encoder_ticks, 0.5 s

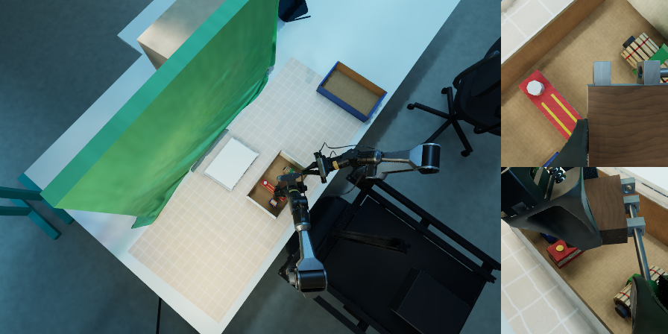R joints 27 72 -23 -67 -22 52, 246 -87 136, 52 66 -54, 78 -63 -2, 11. L joints -50 92 -64 3 39 -7, 275 15 128, 32 -32 -89, -66 -75 3, 78. Camera 319 238 1218, 13 -16 -98, -78 -63 0
2356,2863,1787,1287,1793,2642,11,1474,3100,1317,2083,2490,1963,78

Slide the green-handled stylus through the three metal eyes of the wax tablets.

2359,2862,1787,1289,1798,2644,0,1433,3108,1313,2114,2491,1902,37
